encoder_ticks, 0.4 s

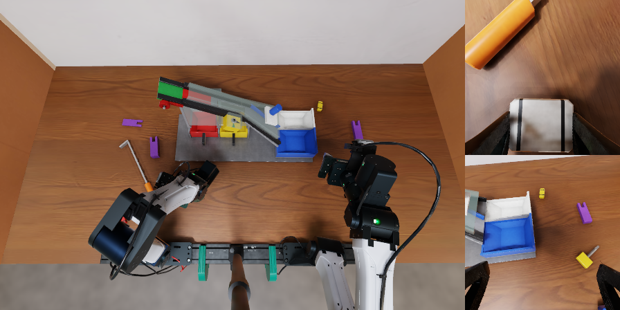R joints -10 46 46 -41 0 0, 258 -295 237, 75 -13 -65, -18 -98 0, 95. L joints -32 95 37 -40 -34 -104, 214 224 16, 20 53 -82, 94 -35 0, 52. Camera 49 9 891, 32 1 -95, 0 -100 -1
1931,2567,2573,1577,2043,2049,95,1679,3134,2469,1596,1665,862,52

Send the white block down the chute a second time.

1892,2640,2550,1604,2073,2124,88,1680,3071,2567,1459,1665,921,11
